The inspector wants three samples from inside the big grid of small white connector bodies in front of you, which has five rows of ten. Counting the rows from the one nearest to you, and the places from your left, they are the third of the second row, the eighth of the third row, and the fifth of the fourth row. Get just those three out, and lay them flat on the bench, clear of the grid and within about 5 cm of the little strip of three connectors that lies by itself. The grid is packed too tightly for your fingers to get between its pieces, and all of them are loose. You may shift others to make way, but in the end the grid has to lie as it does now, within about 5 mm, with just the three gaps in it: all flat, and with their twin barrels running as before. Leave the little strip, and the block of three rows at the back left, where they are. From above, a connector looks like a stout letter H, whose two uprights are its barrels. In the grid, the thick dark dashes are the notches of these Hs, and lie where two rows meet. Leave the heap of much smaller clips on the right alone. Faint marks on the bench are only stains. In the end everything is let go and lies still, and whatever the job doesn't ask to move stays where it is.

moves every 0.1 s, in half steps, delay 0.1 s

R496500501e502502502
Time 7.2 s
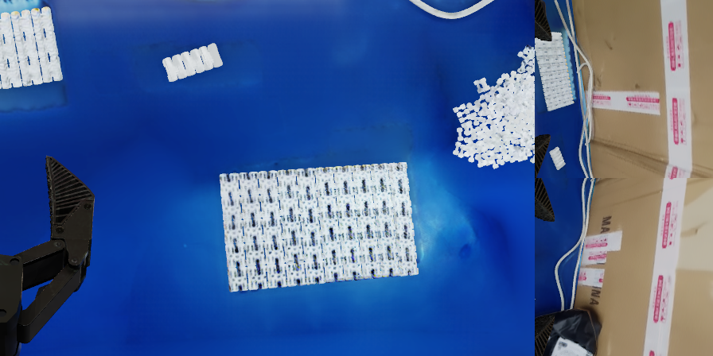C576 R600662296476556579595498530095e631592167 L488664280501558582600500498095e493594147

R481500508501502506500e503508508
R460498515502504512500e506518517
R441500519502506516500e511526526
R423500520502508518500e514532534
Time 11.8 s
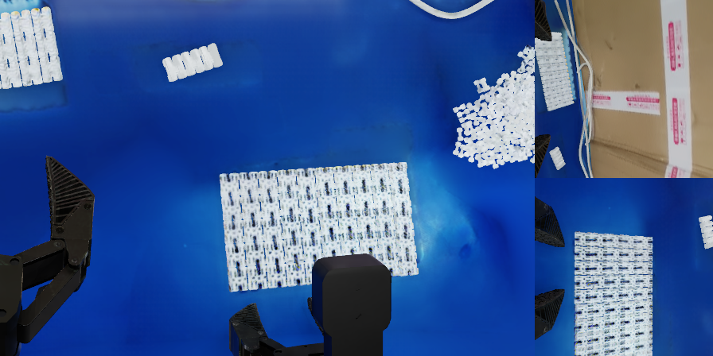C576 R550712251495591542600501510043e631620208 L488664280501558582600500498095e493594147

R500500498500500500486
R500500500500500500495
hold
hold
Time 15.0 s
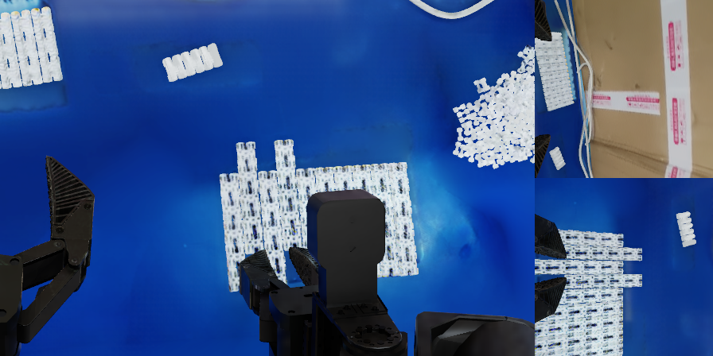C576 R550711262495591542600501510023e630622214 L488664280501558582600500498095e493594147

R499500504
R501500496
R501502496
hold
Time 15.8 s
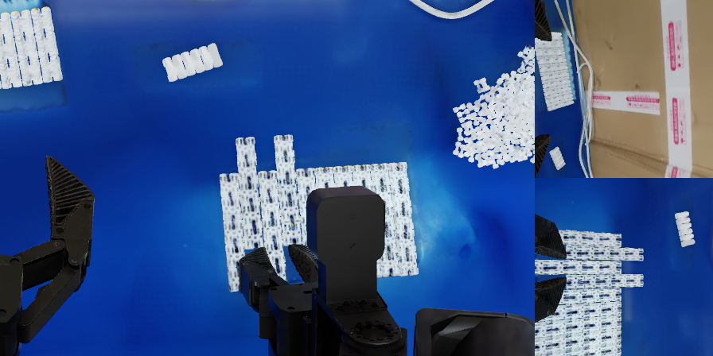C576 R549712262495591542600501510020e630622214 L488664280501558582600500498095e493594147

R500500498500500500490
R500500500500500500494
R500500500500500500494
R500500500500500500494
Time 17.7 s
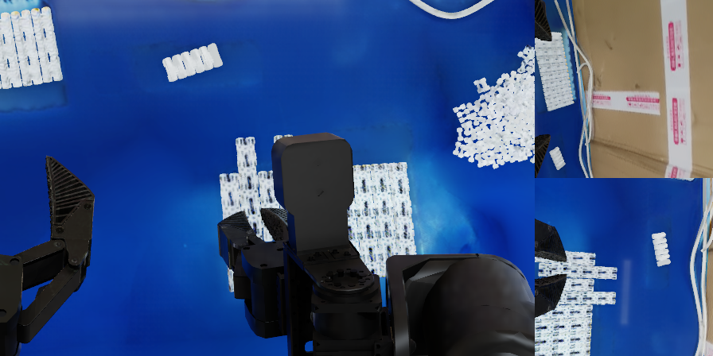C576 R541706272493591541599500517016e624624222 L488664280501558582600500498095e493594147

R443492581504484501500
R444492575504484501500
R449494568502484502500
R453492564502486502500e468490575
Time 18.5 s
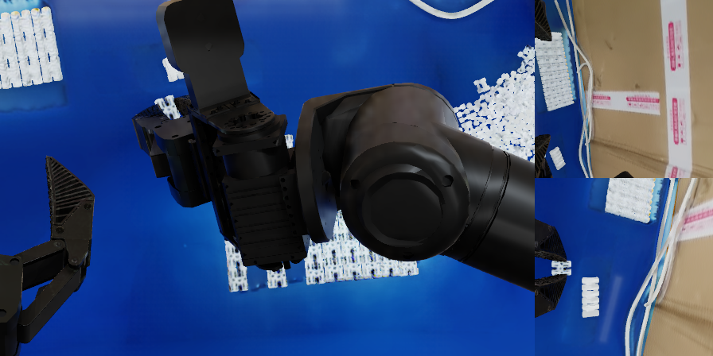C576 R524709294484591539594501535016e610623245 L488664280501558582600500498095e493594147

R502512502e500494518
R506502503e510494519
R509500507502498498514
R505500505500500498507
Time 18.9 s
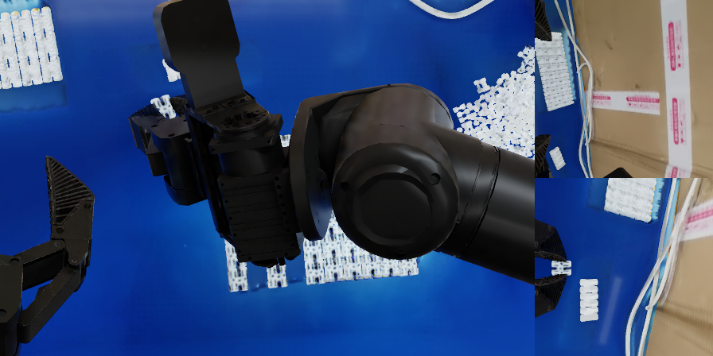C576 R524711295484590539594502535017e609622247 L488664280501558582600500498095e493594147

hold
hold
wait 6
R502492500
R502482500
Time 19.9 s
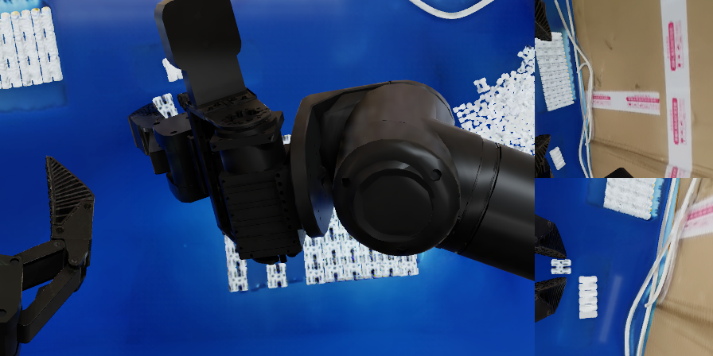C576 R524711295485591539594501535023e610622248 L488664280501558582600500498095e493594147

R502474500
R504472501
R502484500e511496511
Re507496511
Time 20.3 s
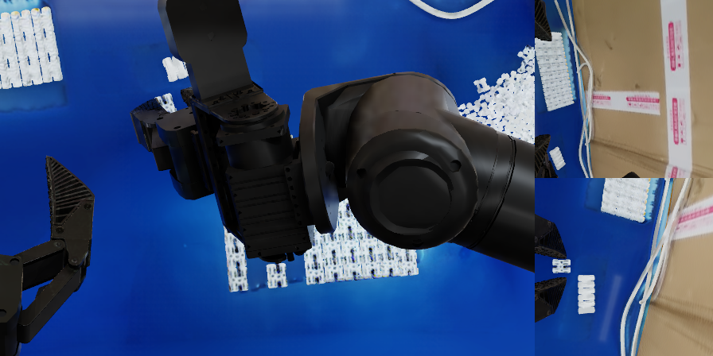C576 R524706295484591539594501535023e611622248 L488664280501558582600500498095e493594147

R504500503
R504502503
hold
R508502499502502500500e508498503
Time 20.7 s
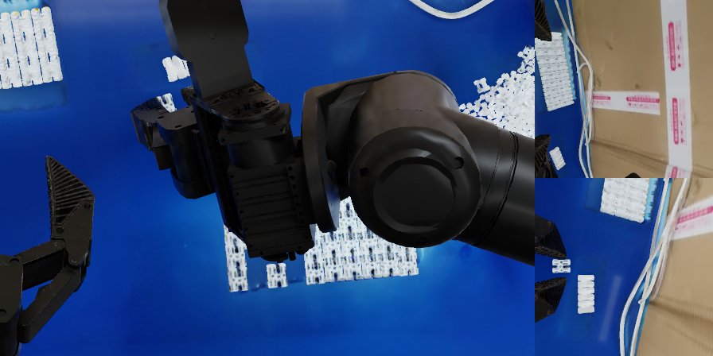C576 R525706295484591539594501535023e613621250 L488664280501558582600500498095e493594147

R524506501502510502500e525496507
R550514501502518502500e543492514
R579520498502524500500e556486517
R596524494501528496500e560484518
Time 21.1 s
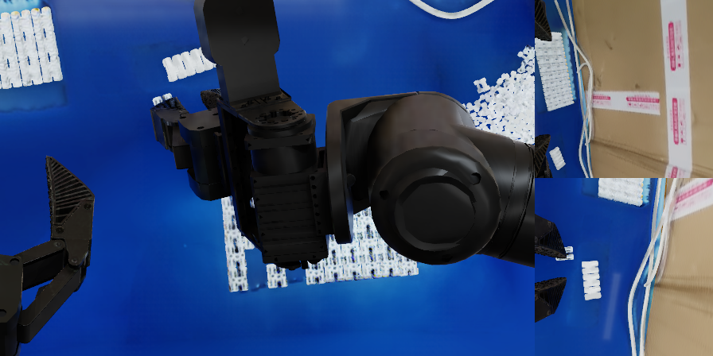C576 R531708295487590541597503524023e617620251 L488664280501558582600500498095e493594147

R592524492499524494500e551484515
R563516494499514496500e535488509
R529506498e516494504
R506500501
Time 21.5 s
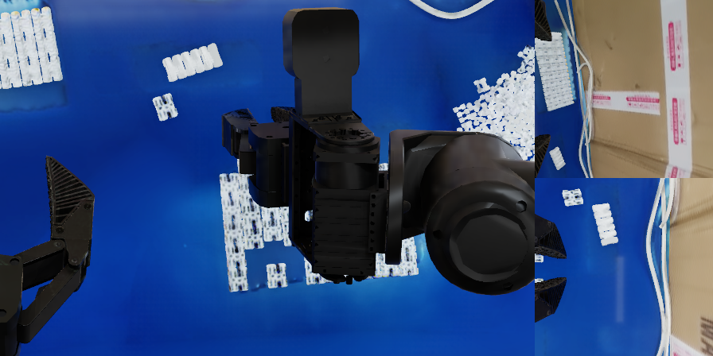C576 R546712294495591542599501510023e626618253 L488664280501558582600500498095e493594147

hold
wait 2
R501498496
R501498492
R501500490
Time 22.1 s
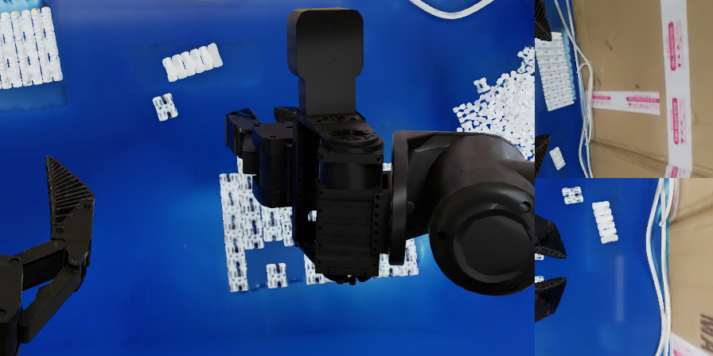C576 R546711294495591542600501510023e627618254 L488664280501558582600500498095e493594147

R502502488
R502502488
R502502486
R502502486
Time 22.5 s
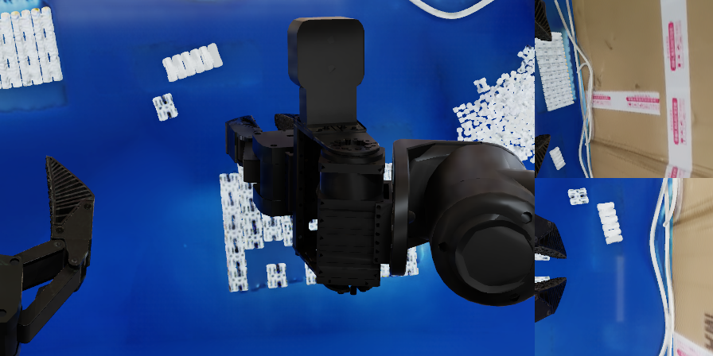C576 R546711292495591542600501510023e627618253 L488664280501558582600500498095e493594147

R502500486
R502500488
R502502488
R504502488
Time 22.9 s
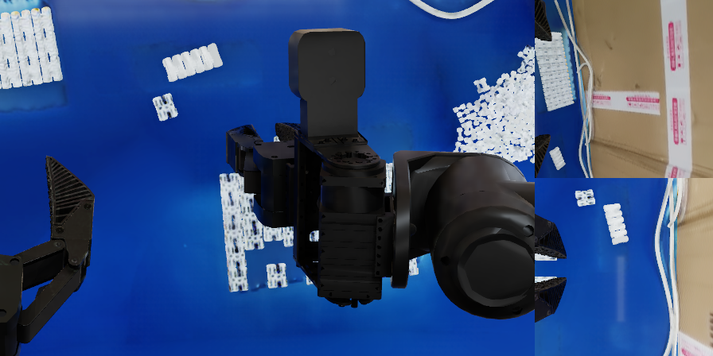C576 R547711290495591542600501510023e627618252 L488664280501558582600500498095e493594147

R504502486
R502500488
R502502488
R502502488
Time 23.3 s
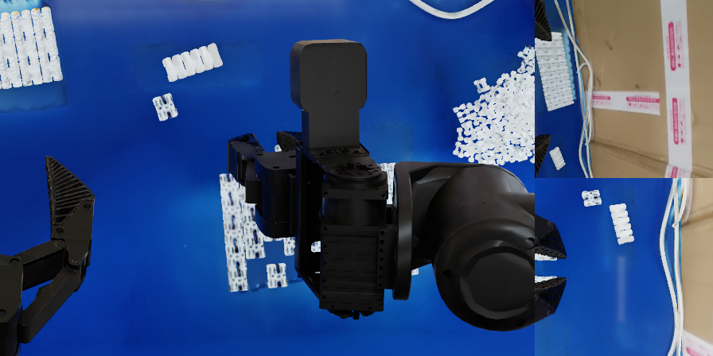C576 R547711288495591542600501510023e628618251 L488664280501558582600500498095e493594147

R502502486
R502500486
R502500488
R502502488
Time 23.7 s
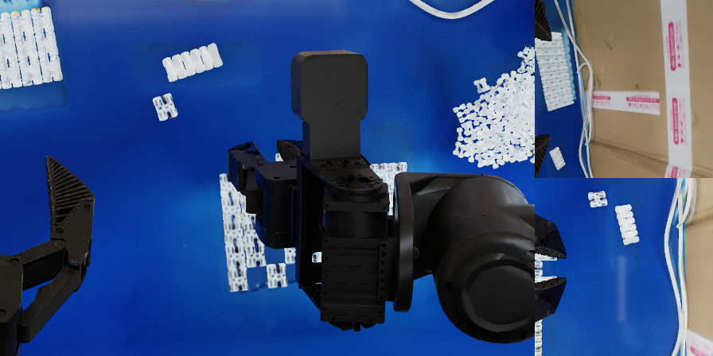C576 R547711286495591542600501510023e628619250 L488664280501558582600500498095e493594147

R502502488
R502500486
R502500486
R502502486
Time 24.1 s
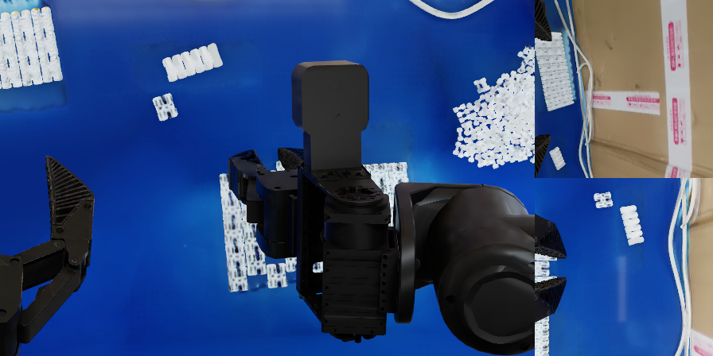C576 R547711284495591542600501510023e628619249 L488664280501558582600500498095e493594147

R504502488
R503500492
R503500496
hold
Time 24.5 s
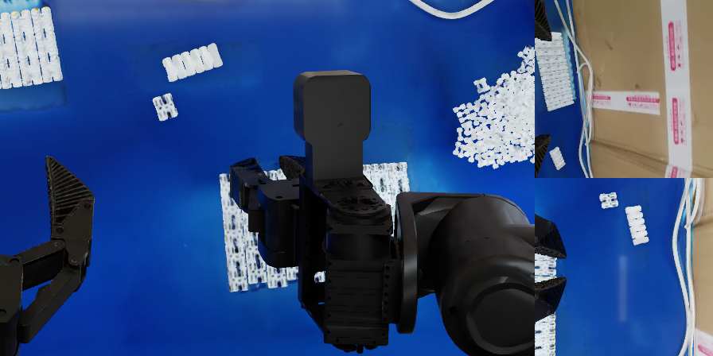C576 R547711282495591542600501510023e629619248 L488664280501558582600500498095e493594147

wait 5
R501500496
R499500492
R499502494
hold
hold
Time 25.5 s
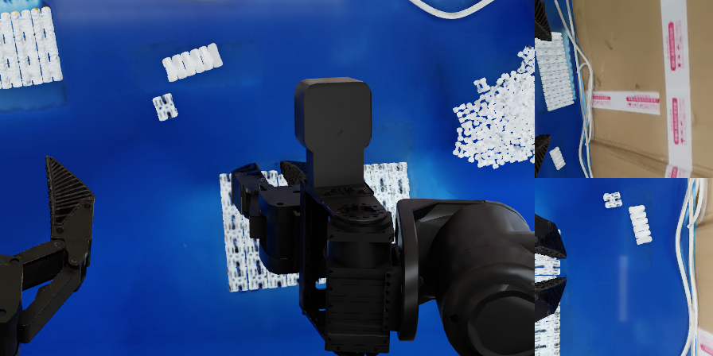C576 R548712281495591542600500510023e629619248 L488664280501558582600500498095e493594147

hold
R498500502
R497500504
R499500510
R498498516
R497498520
R498498518
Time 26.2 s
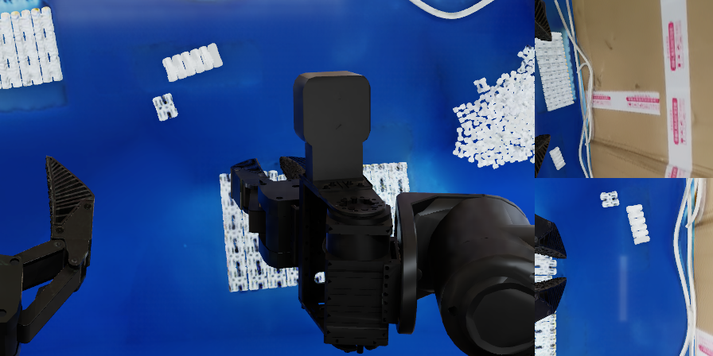C576 R548712283495591542600500510023e629619248 L488664280501558582600500498095e493594147

R510498517
R520498519
R532500516
R537500511
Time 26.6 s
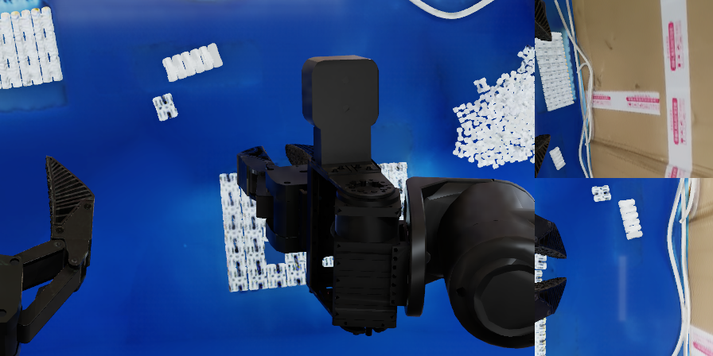C576 R550712286495591542599501510023e631618250 L488664280501558582600500498095e493594147

R535500507
R530500504
R517500494
R508500485
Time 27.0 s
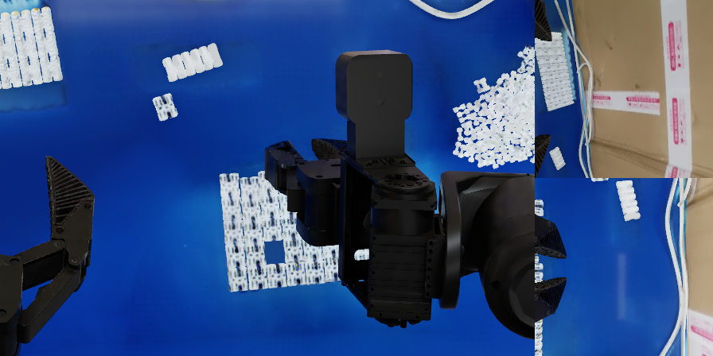C576 R556712286495591542600501510023e635616250 L488664280501558582600500498095e493594147

R502498488
R503500494
hold
hold
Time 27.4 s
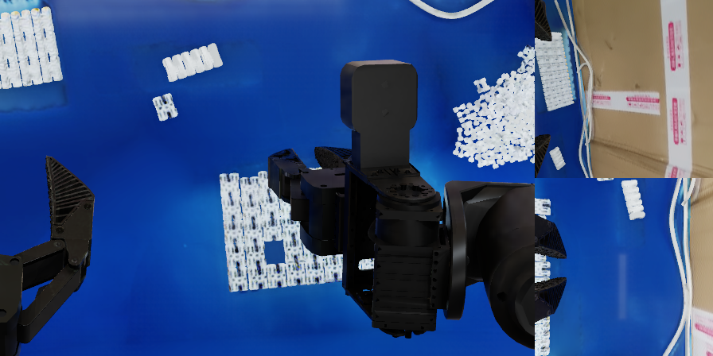C576 R556712285495591542599501510023e636616249 L488664280501558582600500498095e493594147

R503500496
R503500492
R504500488
R502500488
R501500490
R501500490
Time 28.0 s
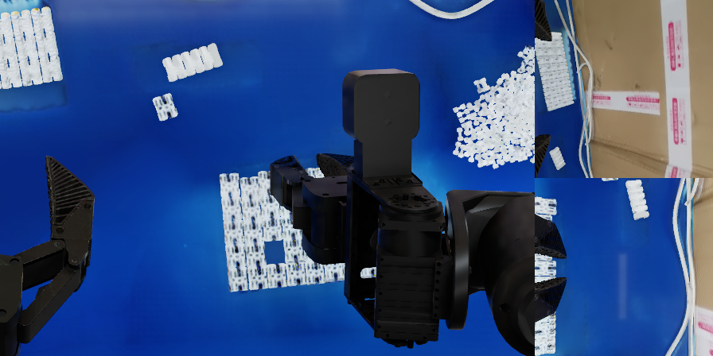C576 R556712283495591542600501510023e636616248 L488664280501558582600500498095e493594147

R501500490
R503500490
R503500490
R504502488
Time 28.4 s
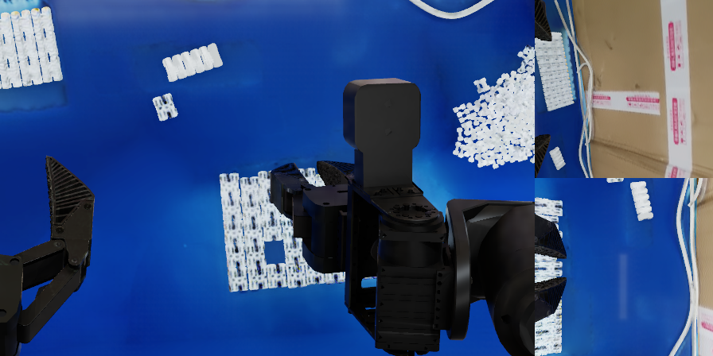C576 R556711281495591542600501510023e637617247 L488664280501558582600500498095e493594147

R502502488
R502500488
R501500490
R501500490
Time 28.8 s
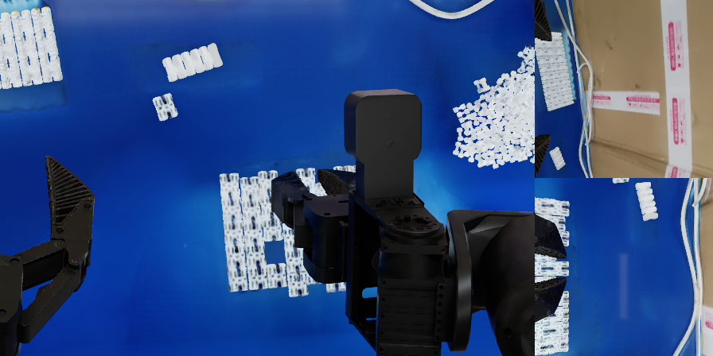C576 R557712279495591542600501510023e637617246 L488664280501558582600500498095e493594147

R504500488
R504500488
R504500488
R501500490
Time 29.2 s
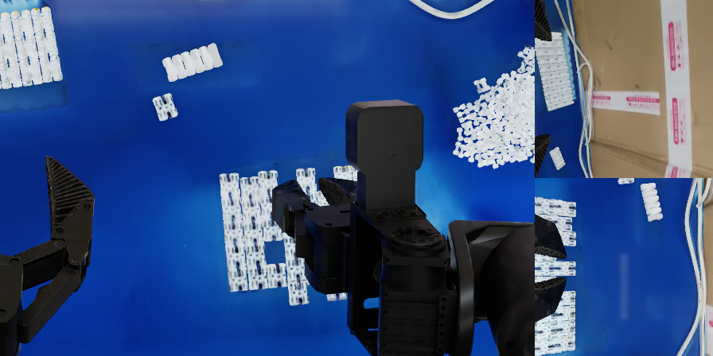C576 R557711277495591542600501510023e637617245 L488664280501558582600500498095e493594147

R501500490
R502500488
R502500488
R504502488
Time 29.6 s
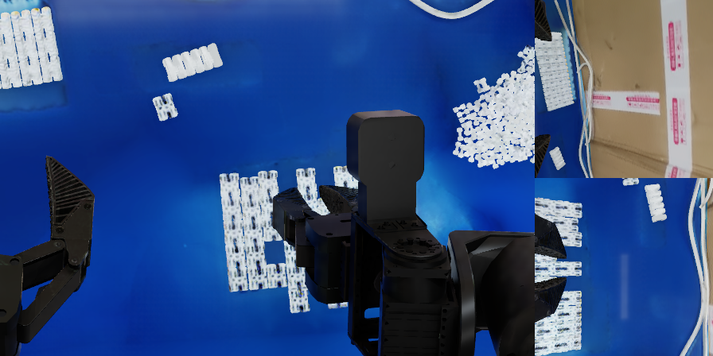C576 R557711276495591542600501510023e638617244 L488664280501558582600500498095e493594147

R503500490
R501500490
R500500498e502502488
R501500504e501502492
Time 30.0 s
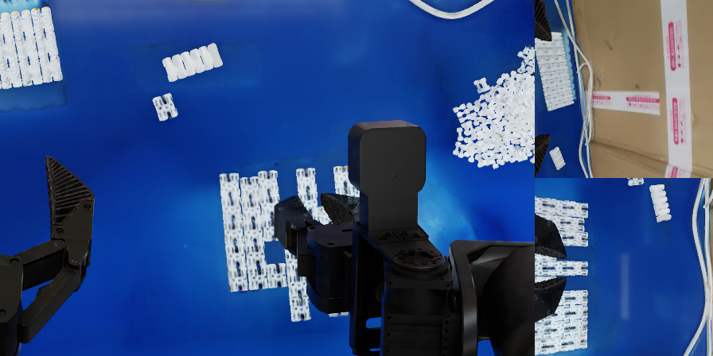C576 R557712274495591542599500510023e638617244 L488664280501558582600500498095e493594147

R499500504
hold
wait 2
R498500502500500500495
R496500501500500500495
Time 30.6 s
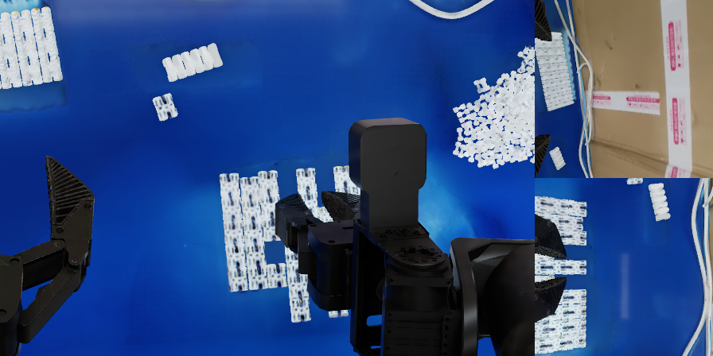C576 R557712275495591542600500510022e638617243 L488664280501558582600500498095e493594147

R496500499500500500488
R498500500500500500490
R500500502500500500493
R500500502500500500495
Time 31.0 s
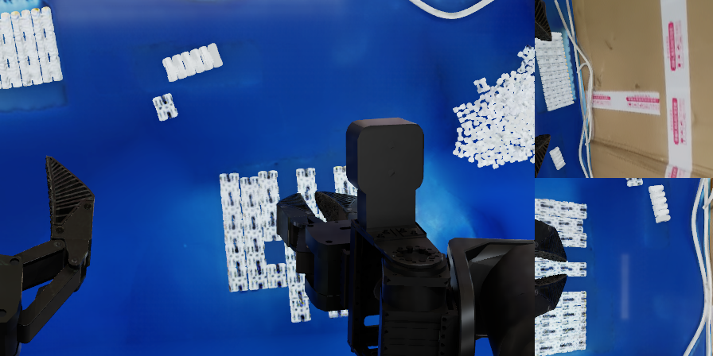C576 R557712275495591542599501510015e638617243 L488664280501558582600500498095e493594147

R502500500500500500495
R502500500500500500494
R502492502500500500504
R504484503
